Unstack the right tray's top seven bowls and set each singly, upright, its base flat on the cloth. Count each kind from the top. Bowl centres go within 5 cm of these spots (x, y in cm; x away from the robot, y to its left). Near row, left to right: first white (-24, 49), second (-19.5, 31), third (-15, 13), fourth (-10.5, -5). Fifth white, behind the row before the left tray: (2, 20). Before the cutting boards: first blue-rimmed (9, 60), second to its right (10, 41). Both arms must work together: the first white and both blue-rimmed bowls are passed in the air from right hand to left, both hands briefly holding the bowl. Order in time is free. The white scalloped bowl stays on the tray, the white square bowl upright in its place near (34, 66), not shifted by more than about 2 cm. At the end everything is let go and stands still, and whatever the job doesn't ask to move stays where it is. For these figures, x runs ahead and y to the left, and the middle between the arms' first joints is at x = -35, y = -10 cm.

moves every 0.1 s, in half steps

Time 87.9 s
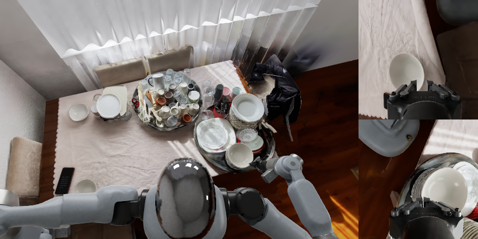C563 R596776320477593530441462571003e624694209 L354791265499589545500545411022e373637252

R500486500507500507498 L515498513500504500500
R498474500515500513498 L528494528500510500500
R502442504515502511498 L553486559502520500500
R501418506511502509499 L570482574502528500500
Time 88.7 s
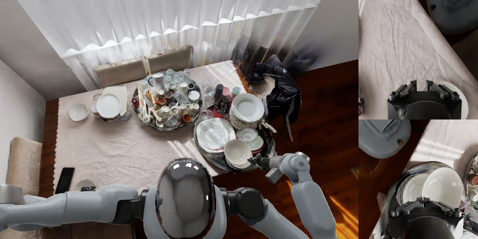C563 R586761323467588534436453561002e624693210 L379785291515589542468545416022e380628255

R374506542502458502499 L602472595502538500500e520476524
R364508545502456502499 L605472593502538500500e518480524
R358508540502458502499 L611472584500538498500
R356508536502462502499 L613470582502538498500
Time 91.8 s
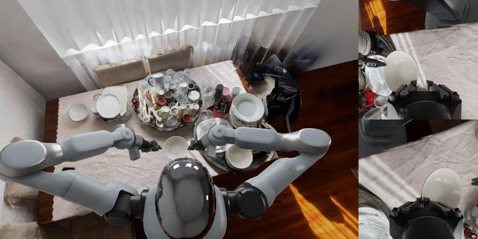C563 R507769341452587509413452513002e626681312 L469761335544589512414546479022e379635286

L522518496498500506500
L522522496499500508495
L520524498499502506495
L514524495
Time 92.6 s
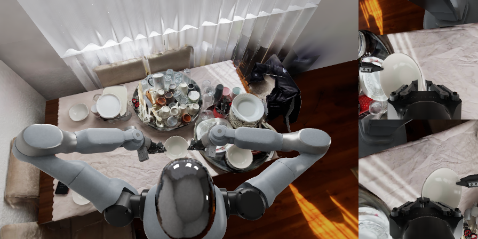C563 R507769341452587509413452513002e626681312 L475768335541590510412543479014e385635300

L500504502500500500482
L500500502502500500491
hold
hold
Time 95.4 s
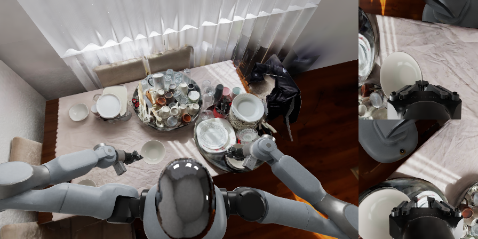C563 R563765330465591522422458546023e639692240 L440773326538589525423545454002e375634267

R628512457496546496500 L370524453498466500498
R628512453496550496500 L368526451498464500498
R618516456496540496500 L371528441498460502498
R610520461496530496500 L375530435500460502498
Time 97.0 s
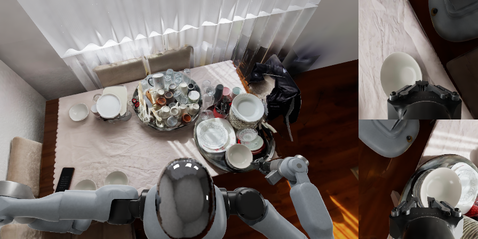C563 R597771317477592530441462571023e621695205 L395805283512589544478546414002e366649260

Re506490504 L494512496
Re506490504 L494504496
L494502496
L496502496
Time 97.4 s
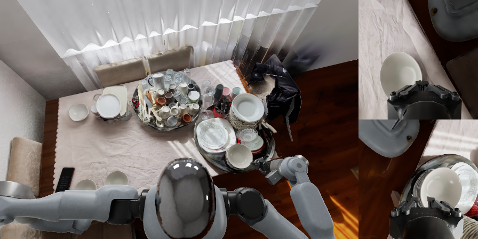C563 R597771317477592530441462571023e621694206 L395806283511589544478546414002e365651260

L496502496
L496502496
L496502496
L496502496
L496502496
L496500496
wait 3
R496514502500500500492 L500500500500500502517
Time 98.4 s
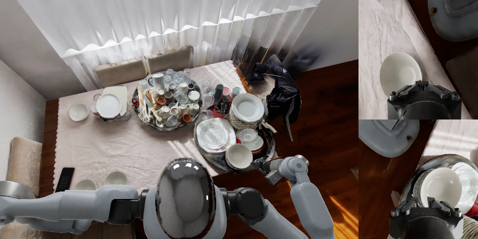C563 R598771318477593531441462571023e621694206 L395806283511589544477546414003e365650260

R492528501500500500492 L500500500500500502517
R488532501498498502493 L503484492500500500515
R490526503 L501468486500500498505
R492520505 L498448478498500498505
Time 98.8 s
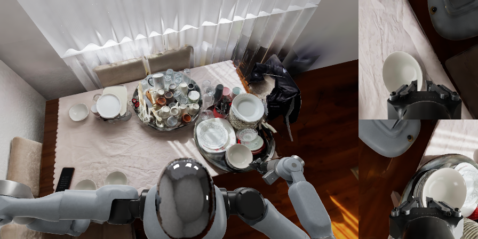C563 R596777318477593530441463571016e623694208 L393802281510589544477546414019e367646260

R492518505 L498434474
R494512503500500500485 L500444478
R498504500500500500485 L504462482
R498500500500500500493 L507480493
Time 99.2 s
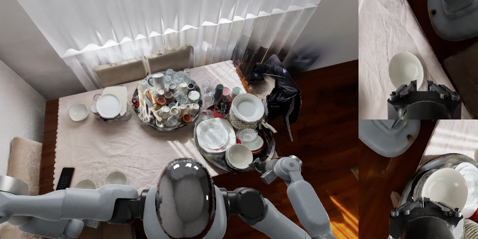C563 R596778319477593530441462571003e624694209 L392792277510589544477545414022e373636261

Re502492502 L504494496
L508500501
L506500501
L506500501
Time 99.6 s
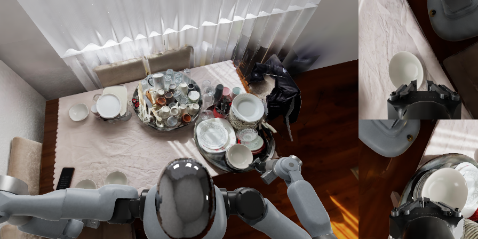C563 R596778319477593530441462571003e624693209 L392791277510589544478545414022e374635261

L506500499
L506498499
L504500500
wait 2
R498488500507500507498
R498476502515500513498
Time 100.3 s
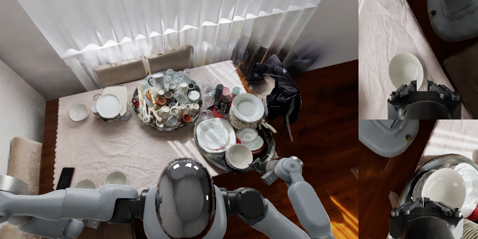C563 R595777319475591533441459570003e622693207 L393791277511589544478545414022e374635261

R500446500513502511498
R502420504511502507499
R485426513508494503499
R473448514504490500499
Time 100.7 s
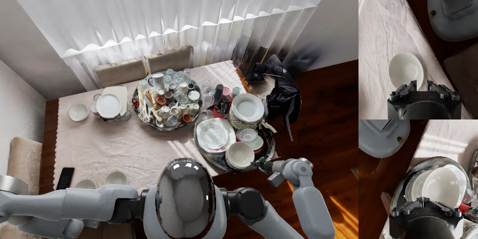C563 R594765319470588537443452566002e619693203 L393791277511589544478545414022e374635261

R432474526502476500499
R405494534502468500499
R378506538502460502499
R368510541502456502499
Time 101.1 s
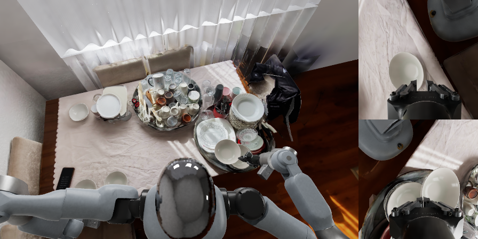C563 R574764326462588530429452551002e630691220 L393791277511589544478545414022e374635261

R361514532500458502499
R360518520500462502499
R359522504500466502499
R360526492500468500499
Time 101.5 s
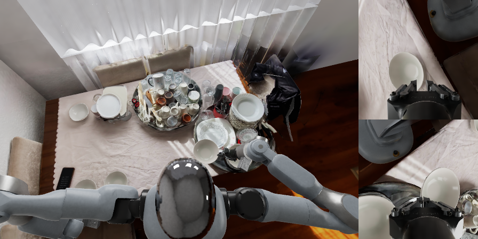C563 R546769331456588520419452532002e641688255 L393791277511589544478545414022e374635261

R361532478500472500499
R362534470500476502499
R365536462498478502499
R367536463498478502499
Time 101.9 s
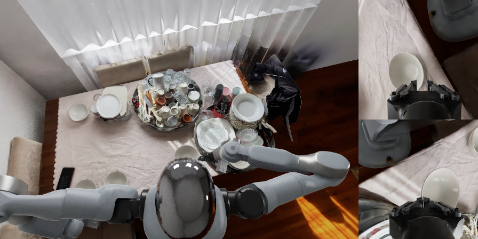C563 R519776327453588513415452520002e635686294 L393791277511589544478545414022e374635261

R367536465500478500499e395492700
R368536469500480500499e368492689
R372536467500478500499
R370536473500480500499
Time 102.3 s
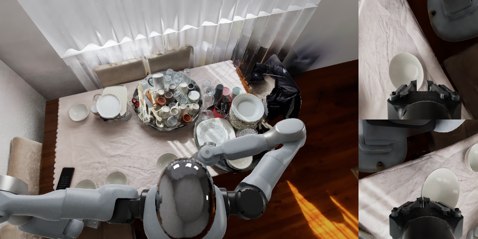C563 R492784320452588506413452508002e610688329 L393791277511589544478545414022e374635261

R368536473500482502499e336514611
R368534475502482502499e332504590
R387540480502484498499
R395544483500486500499
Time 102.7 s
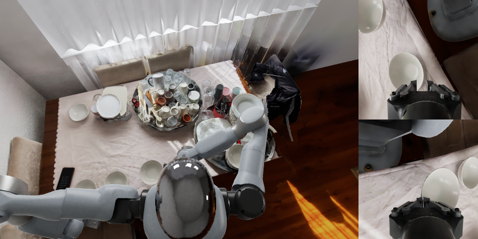C563 R467792314452588500412452497002e580692345 L393791277511589544478545414022e374635261

R429548490500492502499e410518522
R458548498e437508513
R490548505
R495540508
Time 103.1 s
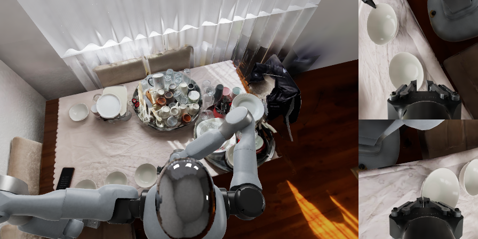C563 R460802313452587499413452495002e568696348 L393791277511589544478545414022e374635261

R498528504
R498520502e484496503
R496508502e486490503
R499502506
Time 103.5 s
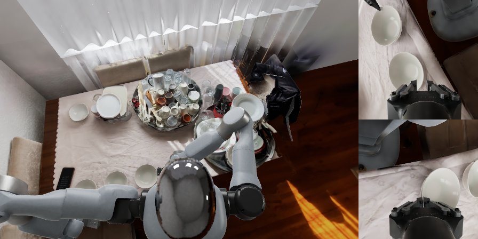C563 R459805312451587498413451495002e566697348 L393791277511589544478545414022e374635261

R501500506
R501500506
R501500506
R501500506
R501500506
R499500506
R500500504
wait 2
R500500502500498500517
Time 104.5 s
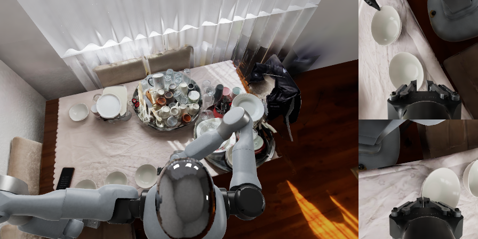C563 R460805313451587498413451495003e566696348 L393791277511589544478545414022e374635261

R500500502500498500517
R500500502500500500513
hold
hold
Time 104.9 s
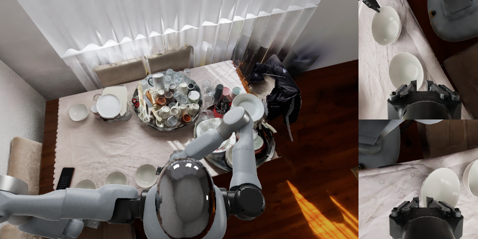C563 R460805313451587498413451495017e566696348 L393791277511589544478545414022e374635261

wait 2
R510484499
R518468500
R538448503500502500506
R554438507500502500506
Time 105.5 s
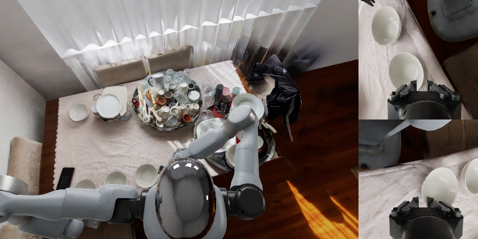C563 R465798314451587499413451495020e573690347 L393791277511589544478545414022e374635261

R581442513500508498505
R601452519500514498500e603434467
R617460522500516498500
R624464525500516498500
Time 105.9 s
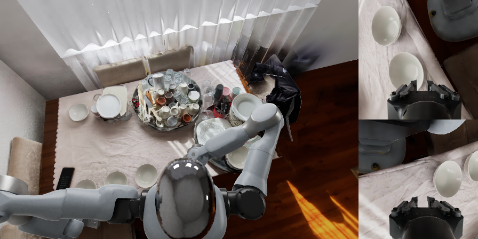C563 R486789319453588504412452504023e594678339 L393791277511589544478545414022e374635261

R626464525500518498500
R626464527498520498500
R624464527498520498500
R624464531500520498500
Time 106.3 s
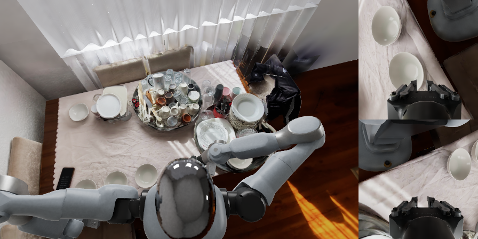C563 R512782324455589509413454515023e621669315 L393791277511589544478545414022e374635261

R624464529500520498500
R624464531500520498500
R622464528502522500500
R622466526502524500500e558626270
